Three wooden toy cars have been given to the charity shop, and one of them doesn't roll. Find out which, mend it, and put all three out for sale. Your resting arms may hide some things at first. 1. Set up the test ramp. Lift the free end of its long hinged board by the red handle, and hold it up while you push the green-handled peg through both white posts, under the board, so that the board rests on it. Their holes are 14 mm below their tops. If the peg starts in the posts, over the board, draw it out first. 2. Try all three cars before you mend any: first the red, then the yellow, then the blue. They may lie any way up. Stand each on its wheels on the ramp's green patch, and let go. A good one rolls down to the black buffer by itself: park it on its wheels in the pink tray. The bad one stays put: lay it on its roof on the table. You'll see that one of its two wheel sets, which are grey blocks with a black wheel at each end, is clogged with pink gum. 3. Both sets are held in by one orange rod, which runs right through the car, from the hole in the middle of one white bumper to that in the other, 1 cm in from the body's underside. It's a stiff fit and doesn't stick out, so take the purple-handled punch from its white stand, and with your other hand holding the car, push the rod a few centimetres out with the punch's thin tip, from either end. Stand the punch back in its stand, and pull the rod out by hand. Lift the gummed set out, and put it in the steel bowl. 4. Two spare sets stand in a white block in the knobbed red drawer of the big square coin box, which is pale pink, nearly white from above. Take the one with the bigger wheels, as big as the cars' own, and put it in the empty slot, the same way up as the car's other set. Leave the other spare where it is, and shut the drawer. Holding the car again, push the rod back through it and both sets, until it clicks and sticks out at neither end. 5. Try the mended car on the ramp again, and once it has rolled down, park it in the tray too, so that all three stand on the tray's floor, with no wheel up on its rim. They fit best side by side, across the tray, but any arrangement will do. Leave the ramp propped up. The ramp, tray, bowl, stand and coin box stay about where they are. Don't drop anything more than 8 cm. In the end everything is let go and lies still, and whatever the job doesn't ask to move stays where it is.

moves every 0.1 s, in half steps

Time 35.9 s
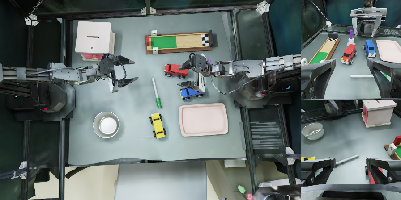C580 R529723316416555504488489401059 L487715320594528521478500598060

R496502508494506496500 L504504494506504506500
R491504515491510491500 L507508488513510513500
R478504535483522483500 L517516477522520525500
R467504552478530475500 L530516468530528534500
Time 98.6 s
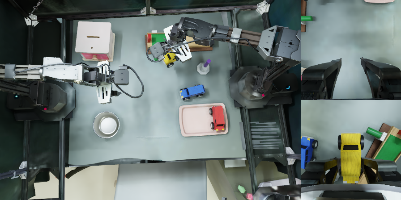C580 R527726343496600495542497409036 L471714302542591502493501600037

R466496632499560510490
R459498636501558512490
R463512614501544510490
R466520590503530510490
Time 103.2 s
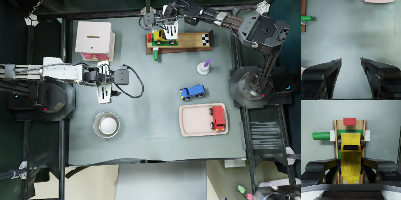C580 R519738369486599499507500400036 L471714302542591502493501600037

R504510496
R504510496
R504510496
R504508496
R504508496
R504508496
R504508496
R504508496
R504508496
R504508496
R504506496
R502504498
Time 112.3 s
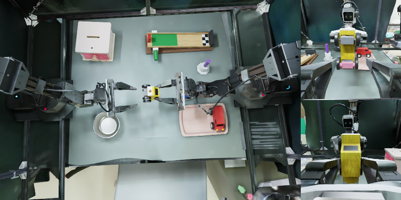C580 R504715296400499493507501400036 L489717293600500505495499600058

R500500494 L542498499504506498500
R500500494 L555496515
R500500494 L559496522496496498500
R500500494 L559496524496494500500
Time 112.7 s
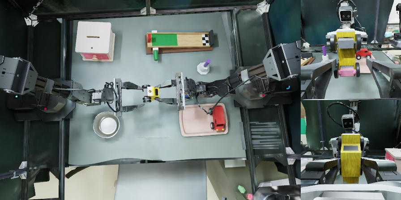C580 R504715295400499493507501400036 L497717294600500503497498600058

R502502496 L547496517496494500500
R500500498 L535496516496494500500
L521496511
L513496511
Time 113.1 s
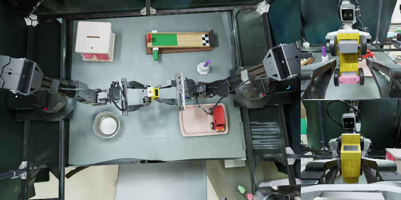C580 R504715295400499492508501400036 L502717294600501504496498600058

L509494511
L507494508
L507494510
L507494510
L505494508
L505494508
L505494508
L505494508
L505494508
L505494508
L505494508
L506494506
L506494506
L504496506
L504494506
L504496506
L504494506
L504496506
L504494506
L504496506
L504494506
L504496506
L504494506
L504496506
L504494506
L504494506
L504494506
L504494506
L504494506
L504494506
L504494506
L504494506
L504494506
L504496504
L504496504
L504496504
L502496504
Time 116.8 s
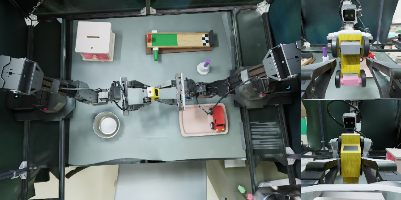C580 R504715295400499492508501400036 L502717295600500505495499600058

L502496504498500498460
L504498504498500498460
L502496504498498498460
L502498504500498500465
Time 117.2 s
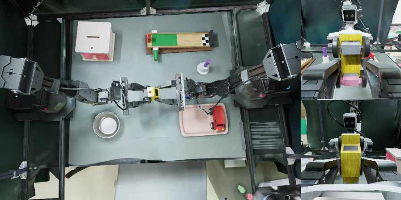C580 R504715295400499492508501400036 L502717295600500505495499600036

L502498502500500500465
L502498502498500500465
L502498502
L502498504
L502498504
L502498504
L502498504
L502498504
L502498504
L502496504
R500500500500500500524 L502496504
R500500500500500500524 L502496504
R500500500500500500521 L502496502
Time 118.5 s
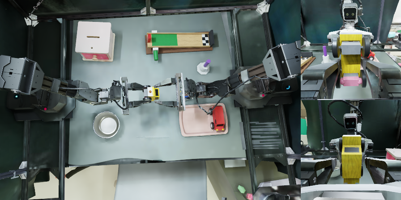C580 R504715295400499492508501400056 L502718296600501505495499600036

L502492500
L502492500
L502492498
L502492500
L502492500
L502492500
R518502507498502498500 L502492500
R535502510498504498500 L502492500
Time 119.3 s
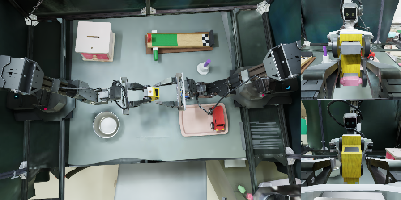C580 R505715295400499493507501400058 L502718296600501505495499600036

R578502509 L502492500
R610502505500498496500 L502492500
R602500502501492482500 L498498504502500504490
R584500505502490466500 L496502508505500510490
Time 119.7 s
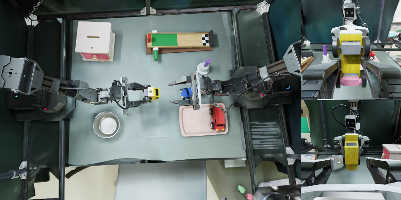C580 R521714296401505491509499400058 L502718296600503505495499600036

R561506516505492448500 L485510523506500526490
R548510529506496438500 L476520535509500543490
R536510534508500434500 L469528548509496553490
R530504536510504435500 L465534552506496557490
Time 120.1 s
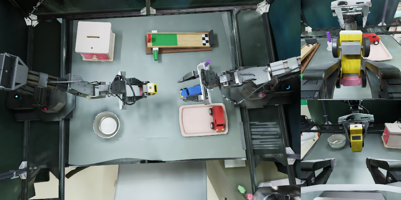C580 R529715300409540489512498401058 L498723302596529507495494600036

R526500530510504435500 L467528546508500557490
R524498528510504435500 L469526544512504559490
R524498526510504435500 L469524544512506559490
R523498523510504435500 L469524546510504559490
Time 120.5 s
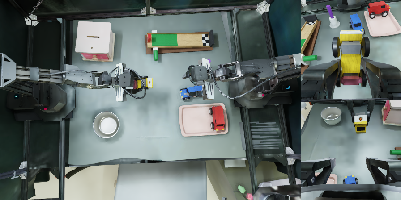C580 R534715303432573493510500400058 L493729310579561508500487599036

R519500519508504440500 L469524544502500558490
R515500515505504448500 L471520540496496558490
R509498511502502464500 L472526536494498560490
R506498504502502476500 L472528538496502562490
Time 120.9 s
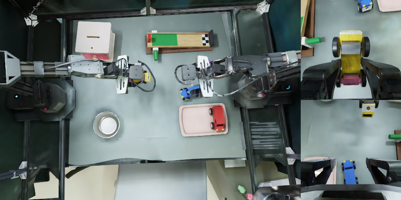C580 R538715305454589496509500400058 L488733317553584508503489599036

R500500504501502488500 L472528536496504562490
R496500502 L472524536496504560490
R496500502 L474522532494502560490
R496500502 L474522530492502560490
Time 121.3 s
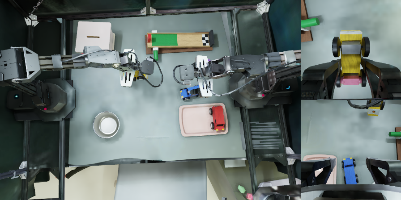C580 R538715305457590496509500400058 L483738324520598505508494600036

R496498502 L479528523491502548490
R496498502 L483534515492502536490
R496498502 L492534507495502520490
R496500502 L498530500497502510490
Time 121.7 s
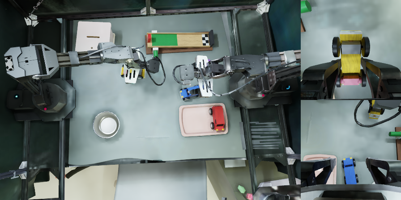C580 R538715305457590496509500400058 L481744326500600501508499600036

R496500502 L500516498
R496500502 L500504498
R496498502
R496498502
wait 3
